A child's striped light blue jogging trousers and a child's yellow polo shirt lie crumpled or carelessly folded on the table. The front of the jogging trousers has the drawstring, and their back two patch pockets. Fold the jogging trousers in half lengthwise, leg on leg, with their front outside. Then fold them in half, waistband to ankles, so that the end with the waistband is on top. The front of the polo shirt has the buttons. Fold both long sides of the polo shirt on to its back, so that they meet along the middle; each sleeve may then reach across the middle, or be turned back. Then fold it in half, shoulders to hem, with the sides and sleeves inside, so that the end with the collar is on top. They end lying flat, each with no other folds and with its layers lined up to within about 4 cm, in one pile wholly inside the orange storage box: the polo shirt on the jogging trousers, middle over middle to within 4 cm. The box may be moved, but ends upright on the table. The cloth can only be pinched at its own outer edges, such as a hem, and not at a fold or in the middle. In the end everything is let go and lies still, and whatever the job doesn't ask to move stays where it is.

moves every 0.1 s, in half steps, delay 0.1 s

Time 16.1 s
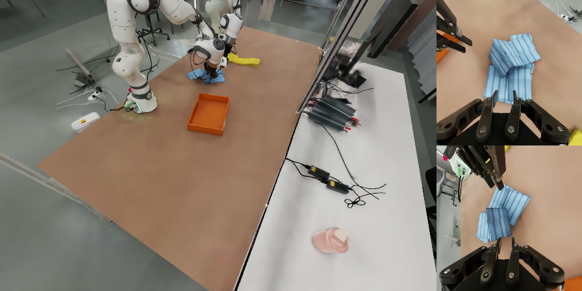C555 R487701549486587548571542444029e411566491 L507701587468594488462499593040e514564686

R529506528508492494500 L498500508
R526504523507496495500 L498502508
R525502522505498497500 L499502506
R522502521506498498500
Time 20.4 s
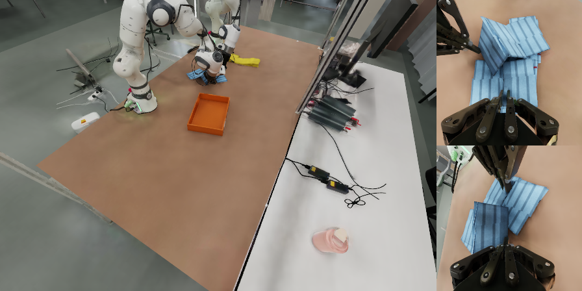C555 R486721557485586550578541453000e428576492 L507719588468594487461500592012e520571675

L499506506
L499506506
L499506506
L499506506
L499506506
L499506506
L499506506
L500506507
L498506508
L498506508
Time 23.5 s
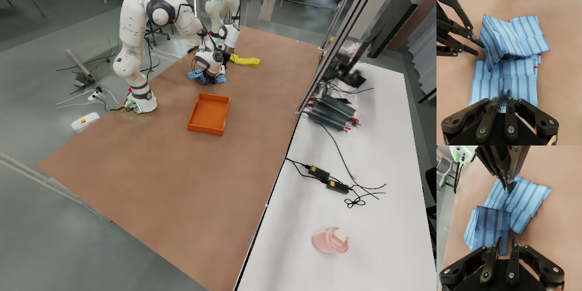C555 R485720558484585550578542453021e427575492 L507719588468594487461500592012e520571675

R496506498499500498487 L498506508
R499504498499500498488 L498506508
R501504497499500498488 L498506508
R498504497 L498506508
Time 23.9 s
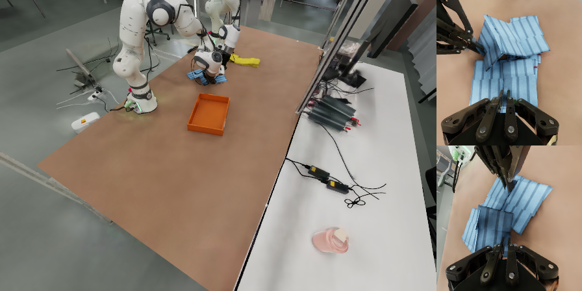C555 R484721558485585550578541453012e427575492 L507719588468594487461500592012e520571675

R498504497 L498506508
L500506507
L500506507
L498506508
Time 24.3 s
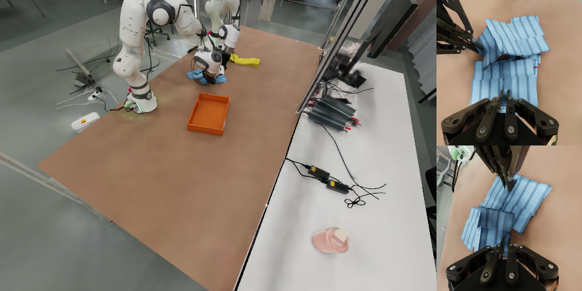C555 R484721558485586550578541453012e427575492 L507719588468594487461500592012e520571675

L498506508
L498506508
L498506508
L498506508
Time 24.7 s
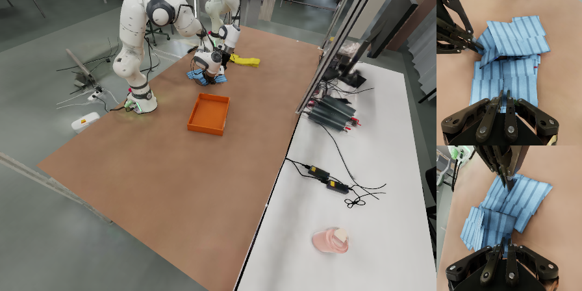C555 R484721557485586550578541453012e427575492 L507719588468594487461500592012e520571675

L498506508
L498506508
L498506508
L500506507
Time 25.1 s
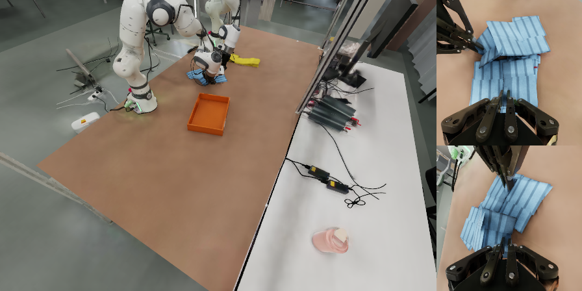C555 R484721557485586550578541453012e427575492 L507719588468594487461500592012e520571675

L498506508
L498506508
L498506508
L498506508
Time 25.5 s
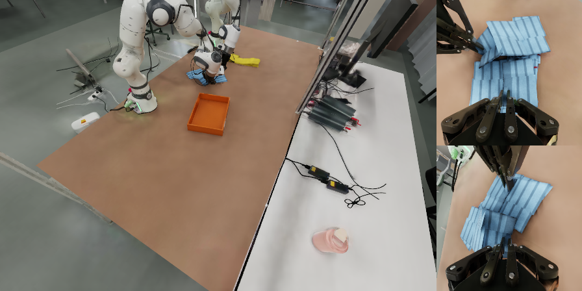C555 R484721557485586550578541453012e427575492 L507719588468594487461500592012e520571675

L498506508
L498506508
L498506508
L500506507
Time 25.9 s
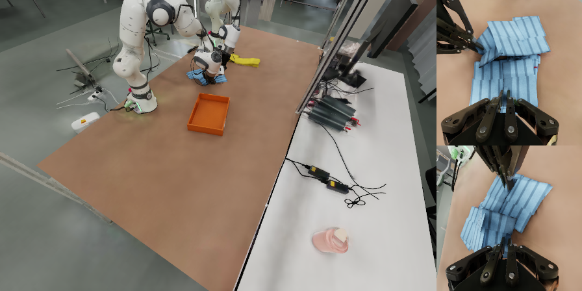C555 R484721557485586550578541453012e427575492 L507719588468594487461500592012e520571675

L500506507
R503492501 L501500509
R504486499 L503494508
R506472498 L506480508502500499490
R505458494 L510464510
R505436489497500499490 L515442511501498497490
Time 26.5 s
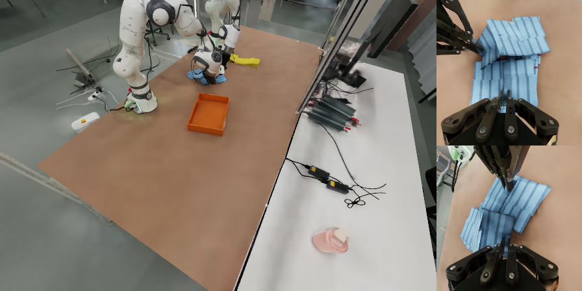C555 R485721558486585550578541453012e427575492 L507719588468594487461500592012e520571676

R504416485496500498490 L521420512502496496490
R505394479493500497490 L529390514501494494490
R503380473492500496490 L536368517500492493490
R505368465488500494490 L545348520500490490490
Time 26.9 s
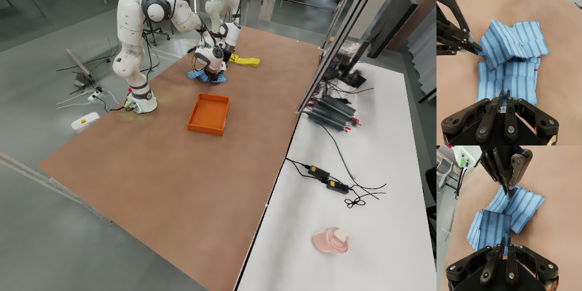C555 R488712558487585551579540454012e422571492 L508713587468594486461500592012e518568679

R508360458486500490490 L552338522501488487490
R512354450482502488490 L559332525500486486490
R517350447481502486490 L567330527500484483490
R525342441479502483490 L576324525499480481490
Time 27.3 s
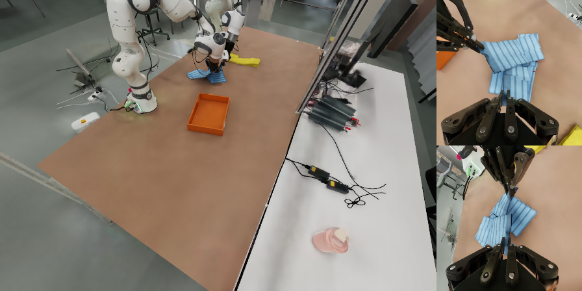C555 R492693555492587549581534453012e409565492 L513694585472594483457503590012e512562691

R536334439477502482490 L582320523500478478490
R544328438476504480490 L588316522498474477490
R550324436477504477490 L590316521498474477490
R558326436477504477490 L593318518496472476490
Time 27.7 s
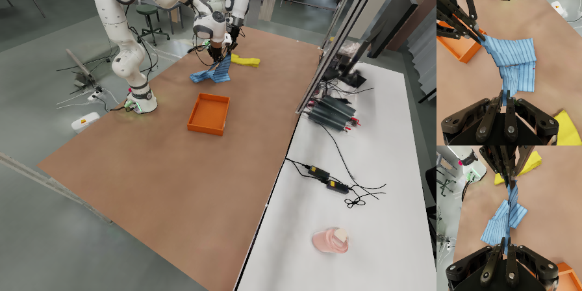C555 R499669548502591541584521451012e395560493 L524670583480596478449509586012e504558703

R562330435476504475490 L596320516496472476490
R568334436476506475490 L600326514496470476490
R572336435476506475490 L603328511496468476490
R579340435476506475490 L605332508494468477490
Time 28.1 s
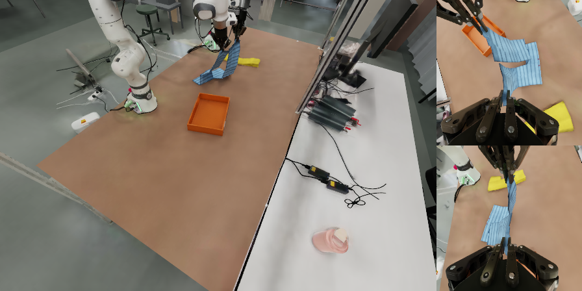C555 R510645541515593532586504449012e387559493 L537646581492596472440518578012e499557711

R584342435476506475490 L605334505492468479490
R590344433476506475490 L609338502492468479490
R595348434476508475490 L610340501490466478490
R608354435476508475490 L614344496490466478490
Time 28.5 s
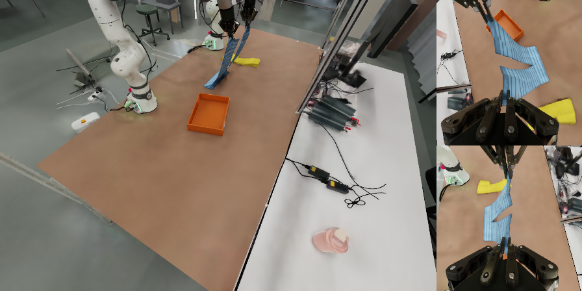C555 R522622533529593522585485450012e387559493 L552623577505594465433529568012e499557712

R619362437476508475490 L617348490488466479490
R628374438478506476490 L620360483487468482490
R633382439478506476490 L624370475487468482490
R630396442480506478490 L622388472487470485490
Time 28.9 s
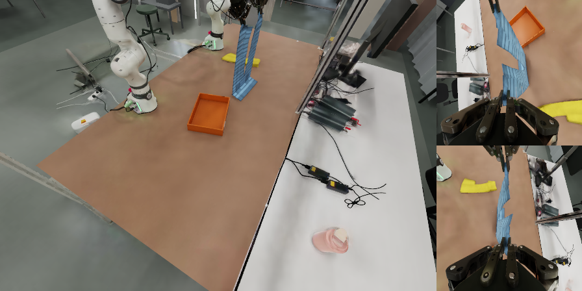C555 R538601524543589510581466452011e394560491 L569602574520589459427541555012e501557710

R627406444481508479490 L618400470488470486490
R616420454484508480490 L609412471486474487490
R609428461485508481490 L600418472486476487490
R596438467487508482490 L588424476488478489490
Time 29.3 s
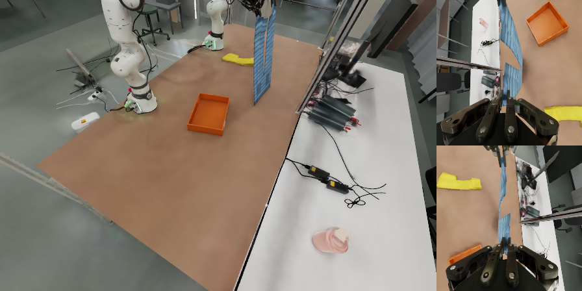C555 R555588515554584502576452455011e407564489 L585591569529585456424549543012e508558704

R585442472490506485490 L578426480488480489490
R571450475491506487490 L566432486488482489490
R559454476490508490490 L556436490490484490490
R545464481492506491490 L542444498492486491490
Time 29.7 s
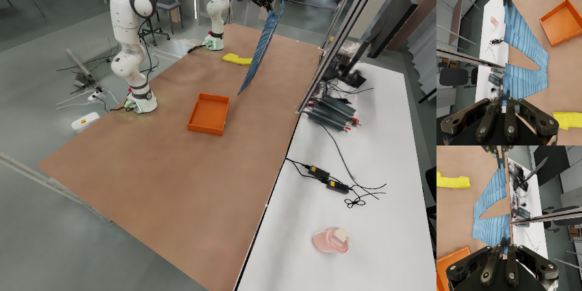C555 R566582511560580498572445458011e417568488 L596585564535581453423553536012e514560699

R536470485493506493490 L533450502494488492490
R524476488494506495490 L522456507495490493490
R513482491493506497490 L515462511495490493490
R507484493494506499490 L510464515498492494490
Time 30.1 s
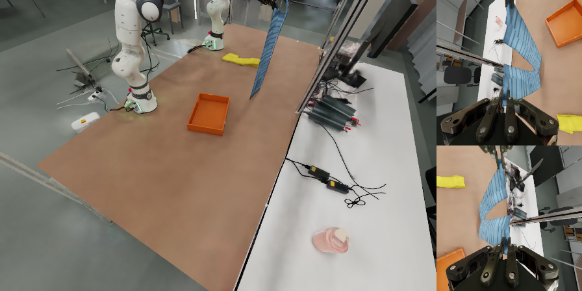C555 R571579510562578496570442458011e422571488 L600582562537580452423555533012e517561697

R504486492494506499490 L509466516498492494490
R504486492496506498490 L509466516498492494490
R504488492495506496490 L507468517498492494490
R504492495496506498490 L506472515499494496490
